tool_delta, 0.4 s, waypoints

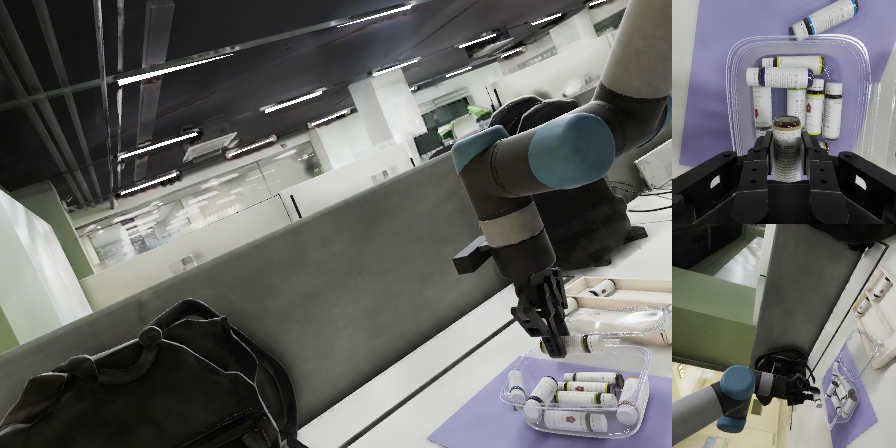R 197 313 616, 0 100 0, 70 0 71, 22. Camera 435, -3 7 100, 92 40 0

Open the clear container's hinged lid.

R513492531499500500479
